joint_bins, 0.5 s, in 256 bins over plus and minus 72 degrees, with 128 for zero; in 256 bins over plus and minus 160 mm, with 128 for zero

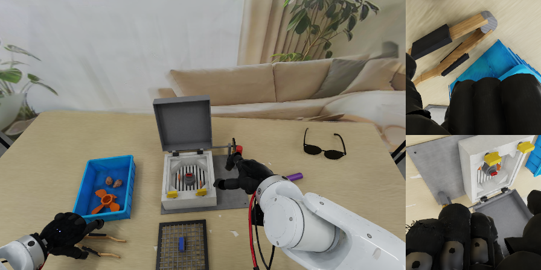R joints -77 -39 43 -131 -14 55 4, 397 -58 211, 22 81 -55, -87 42 27, 50, tips -30 -98 224, -21 -171 201, -1 -115 125, 6 -114 112, 16 -123 108. L joints 134 -27 -89 -105 62 -6 9, 293 355 56, -5 -25 -97, 98 -18 -1, 59, tips -27 108 210, -9 180 201, 0 121 121, 2 119 99, 18 123 95. Camera 87 -23 721, 68 5 -74, 1 -100 -5

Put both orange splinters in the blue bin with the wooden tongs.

128 128 128 128 128 128 128 146 128 128 128 128 128 128 128 128 128 128 128 128 128 128 128 110 118 145 144 138 126 134 164 126 126 128 126 130 128 128 128 128 128 128 128 128 128 128
